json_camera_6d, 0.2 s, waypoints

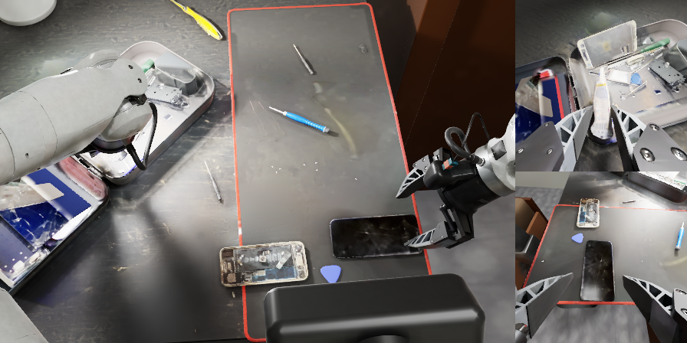R 241 73 940, -57 46 68, -7 -85 52, 79. L -247 -46 1006, -24 18 96, 83 -48 29, 27. Camera 910, 0 -52 -86
{"right": {"position": [0.241, 0.073, 0.940], "rotation": [-0.819, -0.247, -0.518, -0.068, -0.854, 0.515], "gripper": 0.079}, "left": {"position": [-0.247, -0.046, 1.006], "rotation": [-0.510, -0.859, 0.033, 0.827, -0.480, 0.293], "gripper": 0.027}}

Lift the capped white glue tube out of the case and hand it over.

{"right": {"position": [0.241, 0.073, 0.940], "rotation": [-0.819, -0.246, -0.518, -0.069, -0.854, 0.515], "gripper": 0.080}, "left": {"position": [-0.247, -0.050, 1.003], "rotation": [-0.513, -0.858, 0.027, 0.826, -0.485, 0.286], "gripper": 0.017}}
